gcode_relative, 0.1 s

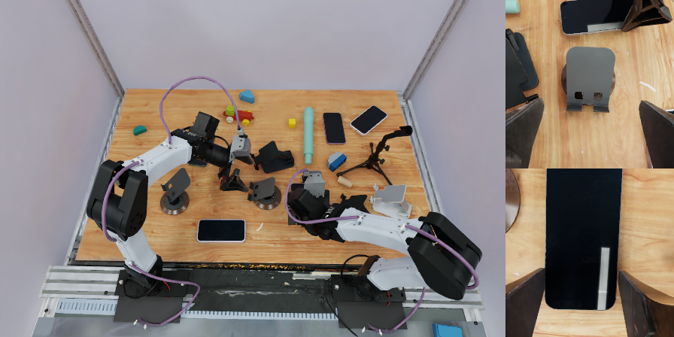R 217 -138 33, 68 4 -73, 6 -100 0, 70. L 292 39 131, -12 -88 -45, -99 11 5, 91. Camera -182 2 959, 51 2 -86, 2 -100 -1

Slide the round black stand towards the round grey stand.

T1 G91 G1 X0.1 Y0.1 Z-2.8 A0.0 B0.0 C0.0 S50.1
T2 G91 G1 X-0.2 Y-0.2 Z0.9 A0.0 B0.1 C-0.2 S91.0
